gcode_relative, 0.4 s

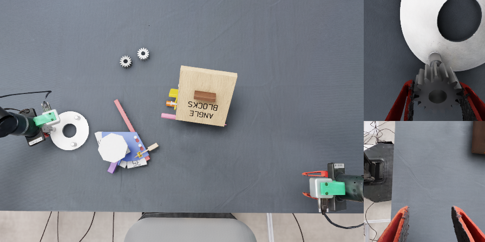R 195 -313 262, 2 56 -83, 100 -3 0, 39. L 369 473 64, -1 0 -100, -92 -39 1, 42. Camera 279 0 995, 11 1 -99, -2 -100 -1

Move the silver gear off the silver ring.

T1 G91 G1 X0.0 Y0.0 Z0.0 A0.0 B0.0 C0.0 S40.2
T2 G91 G1 X-4.4 Y20.7 Z-0.5 A0.1 B0.0 C0.1 S0.0
